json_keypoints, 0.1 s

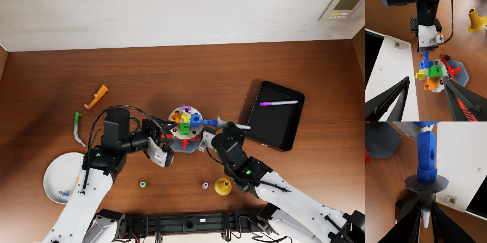R 301 -145 150, 85 -14 -50, 50 -8 86, 19. L 262 51 221, 32 -83 -45, -55 22 -80, 63. Camera 30 31 903, 37 -2 -93, -5 -100 0
{"right": {"points": [198.5, -127.8, 210.3, 290.9, -143.4, 133.0, 310.2, -146.6, 166.4]}, "left": {"points": [223.3, 151.1, 275.4, 239.3, 60.7, 187.7, 285.1, 42.3, 254.3]}}

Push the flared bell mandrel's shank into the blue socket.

{"right": {"points": [198.6, -127.6, 212.4, 296.5, -143.5, 144.0, 306.3, -145.3, 161.4]}, "left": {"points": [223.3, 150.9, 275.7, 239.1, 60.6, 187.7, 285.3, 42.0, 254.8]}}
